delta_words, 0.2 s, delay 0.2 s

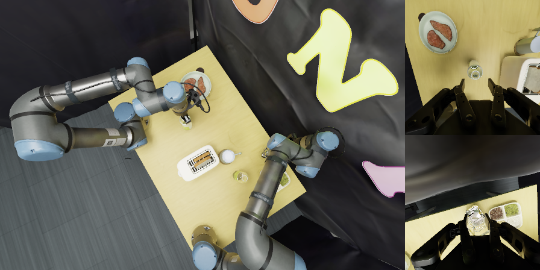R 488 996 87, -1 100 1, 27 1 -96, 46. L -101 901 245, 0 100 0, 51 0 -86, 61. Camera 1158, 0 99 15, 100 0 0

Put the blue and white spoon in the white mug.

R right 1 down 32 tipaway 0 close 1 L right 0 tipaway 0 close 1
